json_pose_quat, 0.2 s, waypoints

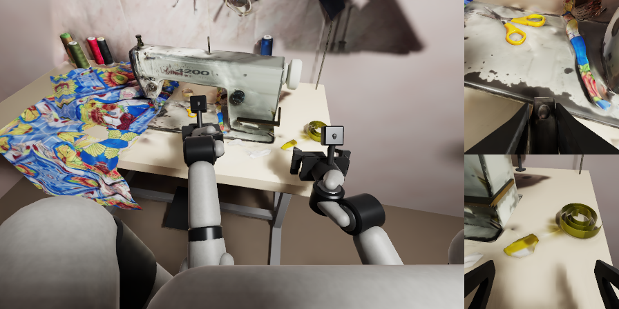R 493 -157 62, 96 0 -27, 0 -100 0, 89. L 605 145 37, 86 7 -50, 8 -100 1, 24. Base. Camera 62 57 494, 70 0 -72, 0 -100 0
{"right": {"position": [0.493, -0.157, 0.062], "rotation": [0.001, 0.798, -0.002, 0.603], "gripper": 0.089}, "left": {"position": [0.605, 0.145, 0.037], "rotation": [0.017, -0.866, -0.035, -0.498], "gripper": 0.024}, "base": [0.000, 0.000, 0.000]}

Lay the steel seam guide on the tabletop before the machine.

{"right": {"position": [0.493, -0.157, 0.061], "rotation": [0.002, 0.796, -0.001, 0.605]}, "left": {"position": [0.599, 0.144, 0.040], "rotation": [0.005, -0.867, -0.002, -0.499], "gripper": 0.018}}
